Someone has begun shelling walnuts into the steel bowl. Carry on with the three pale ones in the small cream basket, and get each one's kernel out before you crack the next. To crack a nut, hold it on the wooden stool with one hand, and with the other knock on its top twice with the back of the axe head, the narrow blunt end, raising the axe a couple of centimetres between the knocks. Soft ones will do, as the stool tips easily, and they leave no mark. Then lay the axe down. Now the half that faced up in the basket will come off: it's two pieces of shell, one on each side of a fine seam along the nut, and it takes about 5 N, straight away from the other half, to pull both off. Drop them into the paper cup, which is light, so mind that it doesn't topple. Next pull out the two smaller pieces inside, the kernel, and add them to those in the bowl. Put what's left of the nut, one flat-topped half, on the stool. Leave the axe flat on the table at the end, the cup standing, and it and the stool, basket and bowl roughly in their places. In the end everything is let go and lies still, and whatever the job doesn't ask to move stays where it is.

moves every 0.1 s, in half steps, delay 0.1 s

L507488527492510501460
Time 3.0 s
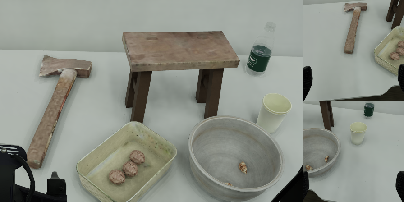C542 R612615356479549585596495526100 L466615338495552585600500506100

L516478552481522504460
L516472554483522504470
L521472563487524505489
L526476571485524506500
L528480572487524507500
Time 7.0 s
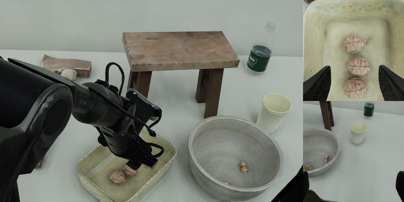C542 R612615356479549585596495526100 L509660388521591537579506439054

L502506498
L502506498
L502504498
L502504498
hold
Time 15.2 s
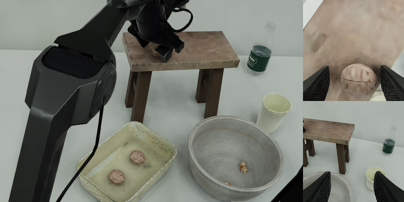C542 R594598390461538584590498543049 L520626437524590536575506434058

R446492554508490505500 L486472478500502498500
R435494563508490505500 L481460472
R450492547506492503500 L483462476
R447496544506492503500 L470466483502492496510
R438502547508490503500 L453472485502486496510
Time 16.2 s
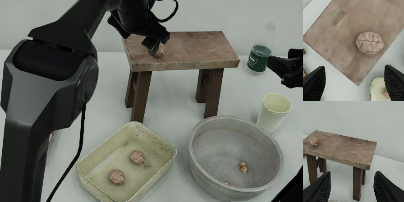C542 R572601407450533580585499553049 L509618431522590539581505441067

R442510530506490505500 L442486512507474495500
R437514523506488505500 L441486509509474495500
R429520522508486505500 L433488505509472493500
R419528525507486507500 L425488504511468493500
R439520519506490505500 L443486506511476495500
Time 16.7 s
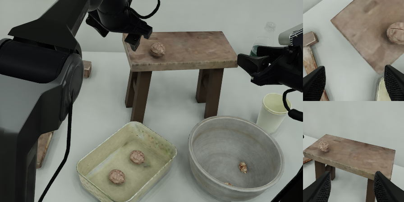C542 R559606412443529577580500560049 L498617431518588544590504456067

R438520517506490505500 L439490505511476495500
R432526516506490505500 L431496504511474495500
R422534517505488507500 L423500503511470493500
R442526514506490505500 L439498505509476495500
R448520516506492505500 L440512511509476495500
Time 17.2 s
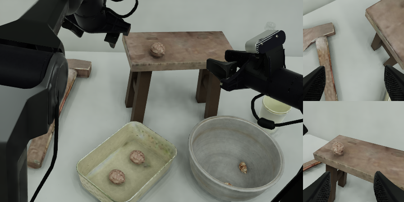C542 R546612415437526573575500566049 L485618431513586550596502472067

R448520518504494504500 L436528517509476495500
R439524519504492504500 L429540520509474495500
R456518513504494502500 L446526516506482497500
R462514520 L459538524504488498500
R461514526 L466556530502492498500
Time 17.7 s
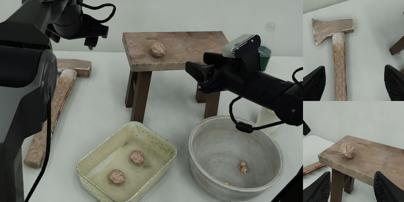C542 R537617419433524571573501569049 L474623434507584554599501486067

R456516531 L468576535500492498500
R467514522 L475560525
R469514525 L475560523
R466516530 L477564526500498500500
R464518534 L477572530
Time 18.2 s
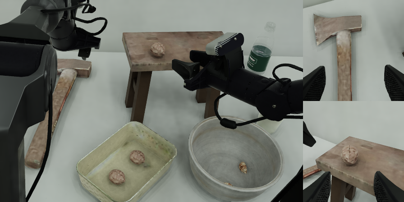C542 R531620424433523570572501569049 L470636439506584553599501488067

R471516527 L479560522
R482510516 L480550518500496500500
R489504507 L480542514
R494502503 L480540514
R494502503 L483536512
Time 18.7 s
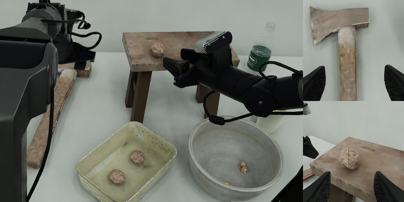C542 R527623428433523570572501569049 L467647443505585552599501488067

R494502501 L485530508
R494502501 L487526507
R496500502 L487522505500498498500
L485522504
L485520504
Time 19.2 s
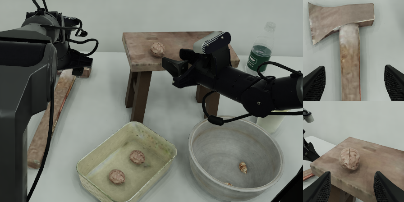C542 R526623428433523570572500569049 L466654444506586551599501488067

L487518507
L489510507
L489506507
L489502505
L491500505
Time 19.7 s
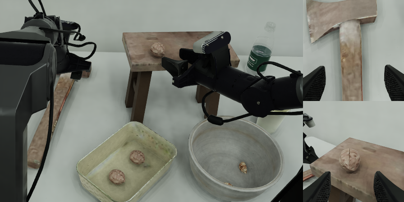C542 R526623428433523570572500569049 L465656444506586550599500488067

L491500505
L491498505
L492500503
L496502502
hold
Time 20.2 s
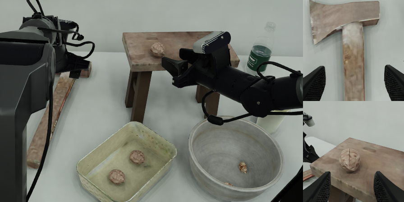C542 R526623428433523570572500569049 L464655445505585552599500489067

hold
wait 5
R493502505 L498530496498498500500
R489502509 L495558493
R489502507 L497554494
R489504509 L496556498
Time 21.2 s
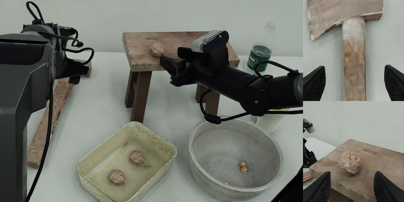C542 R525622429432522570572500569049 L464663444505586551600500490067

R487506511 L496554502
R485508512 L498550504
R485510512 L498546502
R484512514 L498534502
R484510514 L498524502
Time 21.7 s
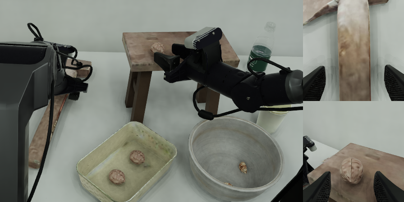C542 R521623432432521571572500569049 L464673443505586551600500490067

R489510509 L498512502
R496508504 L498504502
R500508500 L498500500502500502460
R502506498 L498498500502500502460
R500506498 L500498500500500502460
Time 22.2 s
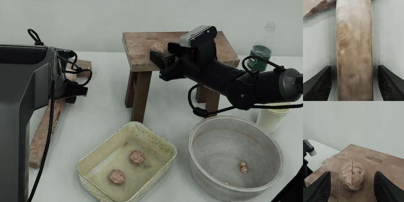C542 R520623433432521571572500569049 L463675444505586551600500490037

R502506500 L500498502500500500464
R502504500 L500496502500500500463
R500502500 L500498502500500500463
L500484500
L500470500
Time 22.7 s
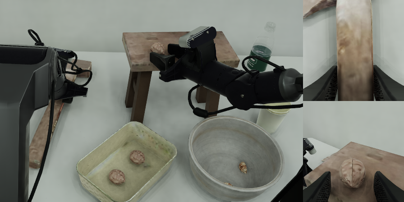C542 R520624433433523570572500569049 L463675444505586551600500490037

L500454496
L501440494502500498490
L501412494506500499490
L500384498514500500490
L499368508520500500490
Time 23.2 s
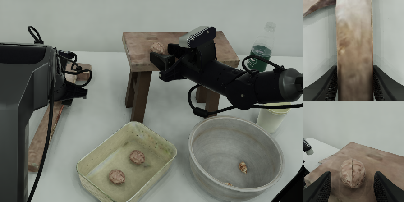C542 R520624433433523570572500569049 L464674438506589545599499490037

L498346522528498501490
L495334528532498502490
L495340526530498501490
L496342520528498501490
L496344518528498501490
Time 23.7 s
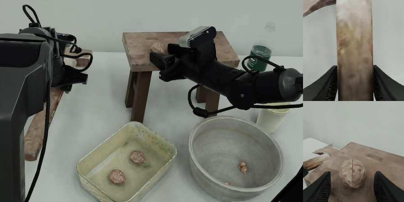C542 R520624433433523570572500569049 L464658435506588547599499490037

L496346520530498501490
L497364528530498501490
L497370530530498501490
L497374530530498501490
L497378526528498501490
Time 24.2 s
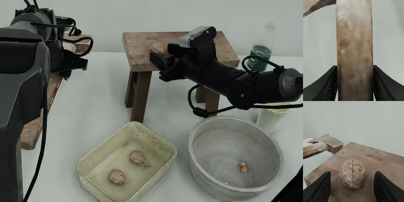C542 R520624433433523570572500569049 L464647433506587549600499490037

L497380528530500501490
L497384528530500501490
L497388528530500501490
L497390528528498501490
L497390528528498501490
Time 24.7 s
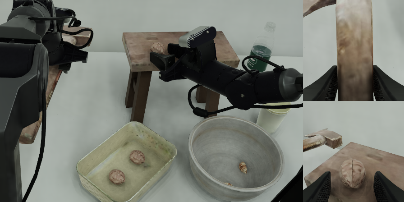C542 R520624433433523570572500569049 L464641433506587550599499490037

L497392528530498501490
L497394528530500501490
L497400530530500501490
L499404530528500501490
L499408530528498501490
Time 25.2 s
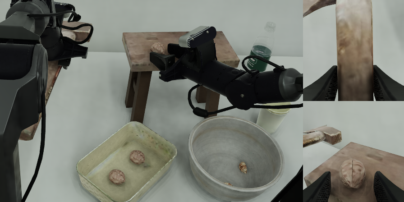C542 R520624433433523570572500569049 L464638432506586550600499490037

L499408530528498499490
L497410530528500501490
L497410530528500501490
L499420526526498501490
L500444518518500500490
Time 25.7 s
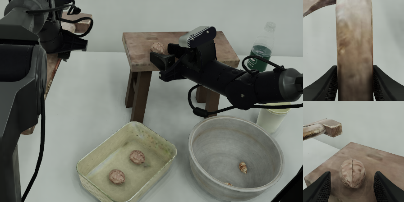C542 R520624433433523570572500569049 L464632434505583555600500490037

L501474512510500499490
L501496506
L500506502
L500506500
L500506500
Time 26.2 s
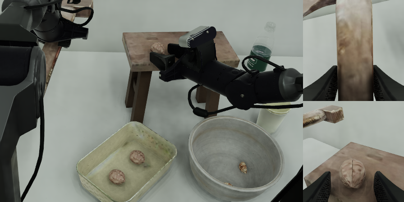C542 R520624433433523570572500569049 L464626436505580560600501490037

R500504502 L496492500509506511490
R498506502 L494478499515514524490
R496510504 L494464497522520533490
R495510506 L494452497528522537490
R496506504 L502446498530524540490
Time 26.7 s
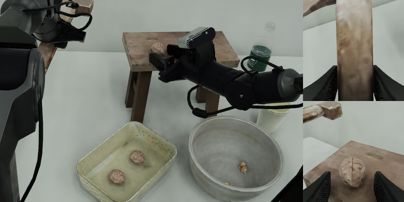C542 R520625433433523570572500569049 L462623436500574567598515484037

L508444497530526540490
R498502500502500502471 L513446495530526540490
R500502500500500502471 L513444495530526540490
R500502500500500502485 L513446495530526540490
R500502500500500500489 L515444496530526540490
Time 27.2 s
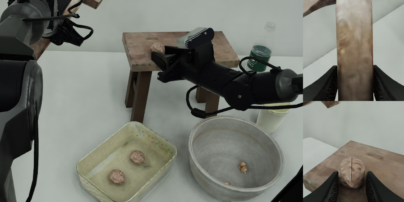C542 R519625434433523570572500569030 L463615435497562579588538474037

R500502500500500500489 L515444494530526542490
R500502500500500500489 L517446494532526542490
L519448492532526542490
L521448492532526542490
L521450492532526542490
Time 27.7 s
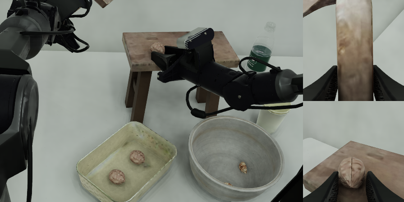C542 R519625434433522570572500569030 L464607432497545589568567468037

L523452491532526542490
L525454491532526542490
L525458489530526542490
L528462487530526542490
L528464487530526540490
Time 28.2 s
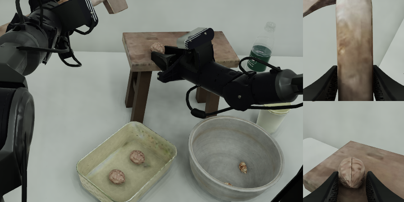C542 R519625434433522570572500569030 L467602430501532595544585471037

L536466486530528540490
L542470485532528538490
L556472488532528536490
L565476493532526534490
L570482504526518523490
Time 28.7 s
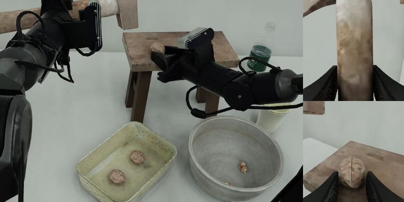C542 R519625434433522570572500569030 L475599426513517598511598481037

L567488512519512510490
L556496518512508501490
L535500514506504499490
L529498513506502499490
L529494513506502499490
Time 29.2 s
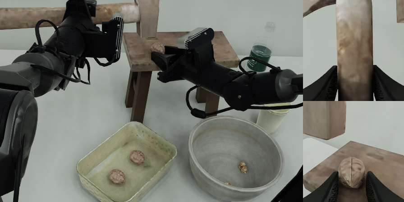C542 R519625434433522570572500569030 L485601428518514597504599485037

L531492514506502499490
L529490513506502497490
L527490513508502497490
L525488513508502499490
L525488513508502499490
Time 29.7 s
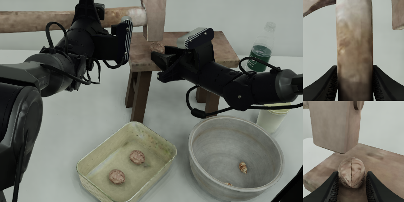C542 R519625434433522570572500569030 L488603429517515597504599484037

L523484511508502499490
L517482508508502497490
L513480508508502497490
L511480507508502497490
L511480507508502499490
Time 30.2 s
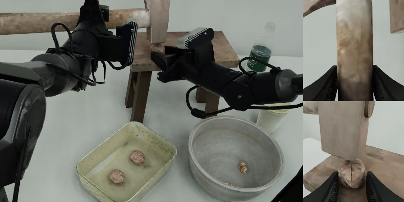C542 R519625434433522570572500569030 L490604430517515597504599484037

L511482507508502499490
L509484505508502499490
L506488503506502499490
L502492500
hold
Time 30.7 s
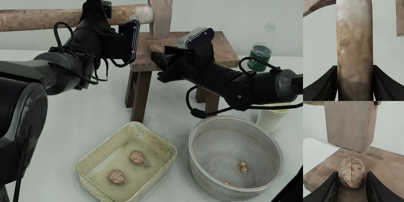C542 R519625434433522570572500569030 L491601431518512598505599487037

hold
hold
L500514498
L500528496
L500558496
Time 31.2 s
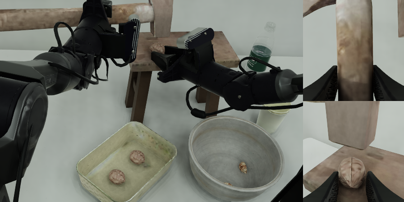C542 R519625434433522570572500569030 L491601431519510598505599489037

L499586494
L498576496
L499548494
L499534494493500505490
L499504494491500507490
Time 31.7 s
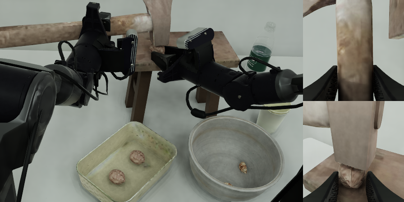C542 R519625434433522570572500569030 L491608431518507598508599491037

L499476494491500507490
L499452494491500507490
L499428494495500506490
L499442494
L499466494
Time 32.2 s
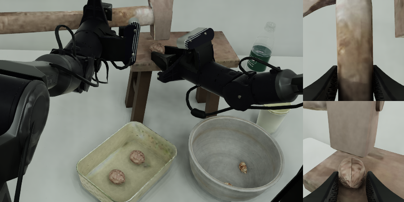C542 R519625434433522570572500569030 L491601431519511598504599488037

L499520494
L499564494
L498588496
L498602496494500501490
L498574496
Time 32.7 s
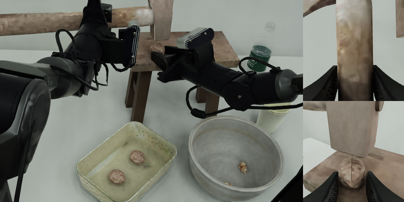C542 R519625434433522570572500569030 L491605431519509598505599490037

L498540496
L499506494493500505490
L499476494491500507490
L499444494491500507490
L499412494493500505490
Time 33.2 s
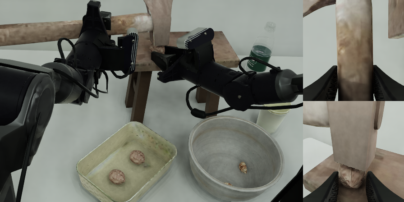C542 R519625434433522570572500569030 L491607431518510598506599489037

L499426494
L499456494
L499490494
L499510494
L499510494
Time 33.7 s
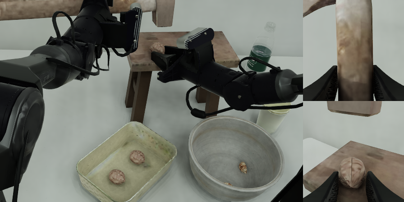C542 R519625434433522570572500569030 L491596431518510598505599489037

L498506496
L498500496
hold
hold
hold
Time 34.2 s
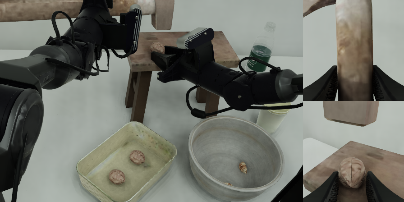C542 R519625434433522570572500569030 L491596430518512598504599487037

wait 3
L489504509491496487490
L478510516483492474490
L468512521476488463490
L461510526474484459490
L457514525474482461490
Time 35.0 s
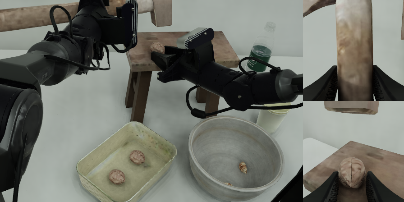C542 R519625434433522570572500569030 L489597431517518597518596479037

L457518523474482461490
L459522522472482461490
L459526522472480461490
L461530522472480463490
L462534520472480465490
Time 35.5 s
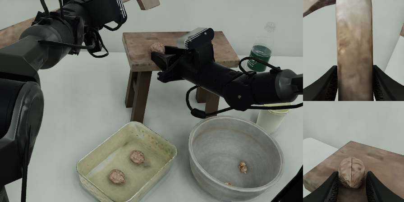C542 R519625434433522570572500569030 L482600435511531594546582467037

R502486496 L464540520470478462490
R507472493 L464544518470478462490
R518466482502500498490 L466548516470476462490
R531460473504500496490 L466552516470476464490
R546464465509502495490 L466558514468476464490
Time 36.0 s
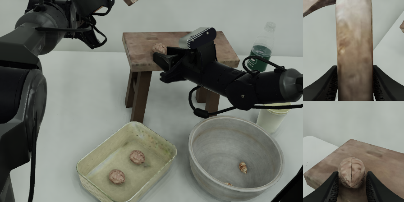C542 R521624432433525570572500569030 L476607438507547588570561462037

R557470458513504493490 L466562514467476468490
R563476455515504492490 L469566511465474468490
R563474455517506494490 L471570509465474468490
R563474455519506492490 L471574505465474470490
R563476455521506490490 L472578503465474472490
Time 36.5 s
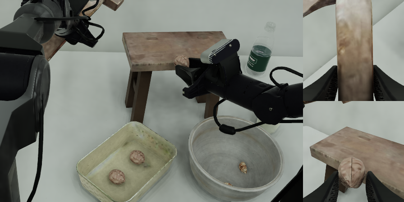C542 R534624422437527572573491567030 L471618440505563578587536466037

R561480457524506487490 L472584501463472472490
R557482460526508485490 L474586499461470471490
R552484464528508483490 L474594497461470473490
R550486467528510481490 L474598495463470474490
R534482480521508488490 L479576492470478483490
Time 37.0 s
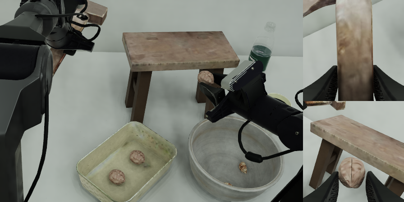C542 R547626412444526579573470562030 L466635442504578563597512479037

R530482483521506490490 L483578490473484487490
R528482483521506490490 L485584492475486487490
R531486479524508487490 L485594494475484487490
R521484488517506490490 L489574491479488490490
R525484489517508492490 L491576491483492494490
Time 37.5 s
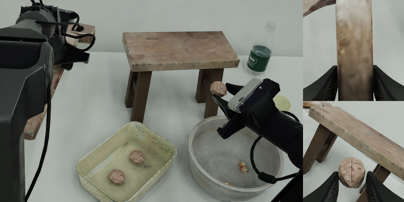C542 R553628407450524583570455555030 L464650442504585553599502488037

R526484485519506490490 L492580495486496496490
R531488479522508486490 L492592499488496499490
R524484487517506492490 L493578493488498499490
R515480496512504497490 L493578487488498499490
R506478501508502503490 L494578483488498499490
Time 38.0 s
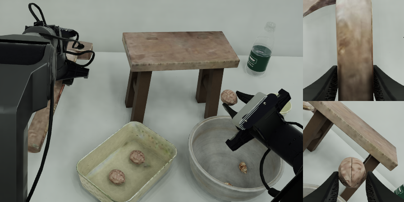C542 R558629404455521587567445549030 L464663444504586551599501490037

R500478502508502505490 L494576481488498499490
R500480502508500505490 L492572479488498499490
R500480502506500505490 L493562477488500499490
R500486502 L495552477488500499490
R500490500 L495538477490500499490
